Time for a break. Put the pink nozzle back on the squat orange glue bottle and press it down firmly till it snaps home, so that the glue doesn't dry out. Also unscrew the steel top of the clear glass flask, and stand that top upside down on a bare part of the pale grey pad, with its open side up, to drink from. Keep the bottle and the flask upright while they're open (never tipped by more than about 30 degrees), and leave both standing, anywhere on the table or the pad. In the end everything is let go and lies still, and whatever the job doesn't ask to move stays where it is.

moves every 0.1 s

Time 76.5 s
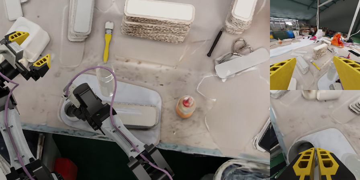C573 R453856347450576541560496580006 L434773369570500571571498430094

R503501504503503499519
R503501504502502499515
R503501503502502499500
R503501503
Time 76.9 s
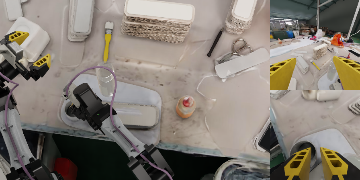C573 R453856348450576541560496580023 L434773369570500571571498430094

R503501503502502499500
R503499503502502499500
R503498503502502499500
R502484504503502500500
R502470505504502501500
R501459499504502501508
R501449494504502501508
R505448480503501500538
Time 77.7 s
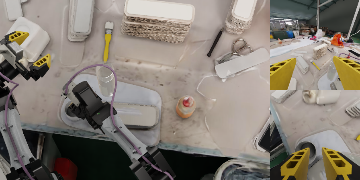C573 R454849347450576542561496579038 L434773369570500571571498430094

R507451470502501499535
R508458465501500498540
R509468464500500498530
R509483474499501497519
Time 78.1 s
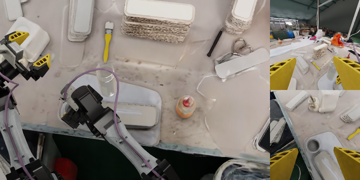C573 R454835340448574543560495580090 L434773369570500571571498430094

R509493482499502497505
R507499490499502497500
R505501492500502497500
R503500496
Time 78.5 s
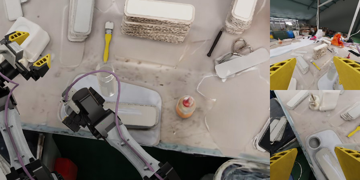C573 R456833337449575542560496580094 L434773369570500571571498430094

R502501500
hold
hold
hold
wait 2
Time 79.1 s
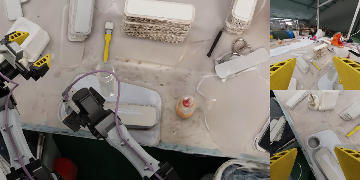C573 R457833337450576543561495579094 L434773369570500571571498430094

hold
R499500498
R499499498
hold
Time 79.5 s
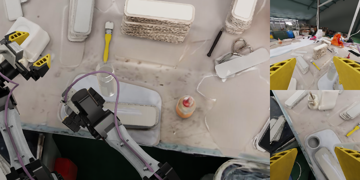C573 R457834337451576543561494579094 L434773369570500571571498430094

hold
hold
hold
hold
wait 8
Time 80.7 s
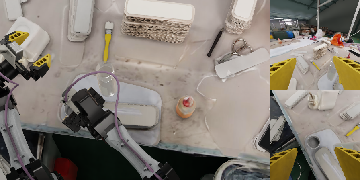C573 R457834337451576543561494579094 L434773369570500571571498430094

done
